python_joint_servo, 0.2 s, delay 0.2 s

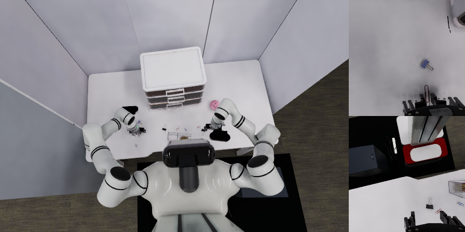R joints 33 103 -115 -97 43 102 243, 266 -180 139, 0 -1 -100, 19 98 0, 58. L joints -47 -88 155 60 -73 -51 -38, 311 260 24, 1 0 -100, 0 -100 0, 19. Camera -20 41 1324, 31 -1 -95, -7 -100 -1
right.servo_j([0.576, 1.790, -2.011, -1.701, 0.751, 1.787, 4.233])
right.gripper.move(0.058)
left.servo_j([-0.818, -1.541, 2.703, 1.054, -1.278, -0.892, -0.665])
left.gripper.move(0.019)

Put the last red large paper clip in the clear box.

left.servo_j([-0.818, -1.600, 2.697, 0.950, -1.303, -0.873, -0.607])
left.gripper.move(0.020)
